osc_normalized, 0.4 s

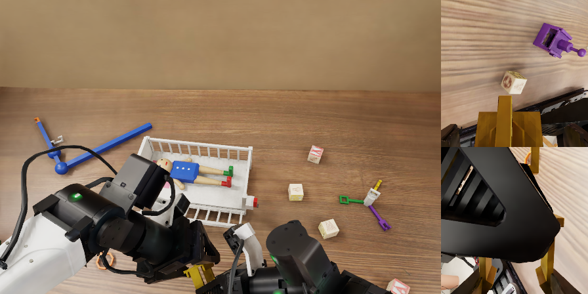R 139 41 137, 5 88 -48, 50 -43 -75, 38. L 177 61 152, -1 -60 -80, 19 -79 58, 63. Camera 7 -5 703, 60 6 -80, 5 -100 -4

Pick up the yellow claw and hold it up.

[0.002, 0.000, 0.000, 0.000, 0.000, 0.000, 0.42, 0.000, 0.002, 0.002, -0.002, -0.003, 0.001, -0.38]
